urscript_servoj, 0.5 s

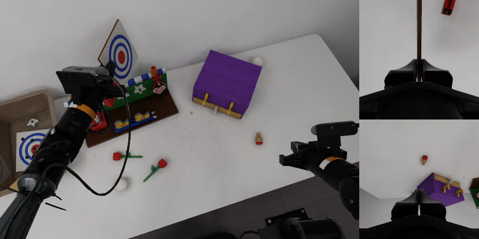R joints -12 42 -30 0 45 -1, 200 -340 197, 57 -13 -81, 20 98 -1, 0. L joints -18 103 -72 37 -21 -48, 499 59 304, 83 -53 -17, 49 84 -22, 6. Camera 130 -7 767, 37 -11 -92, -30 -96 0
servoj([-0.2167, 0.7313, -0.5214, 0.0060, 0.7893, -0.0144]) # right
rq_move(255) # right
servoj([-0.3163, 1.8030, -1.2583, 0.6523, -0.3728, -0.8401]) # left
rq_move(240) # left

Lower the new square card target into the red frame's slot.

servoj([-0.2385, 1.7623, -1.2433, 0.6979, -0.3661, -0.6646]) # left
rq_move(255) # left
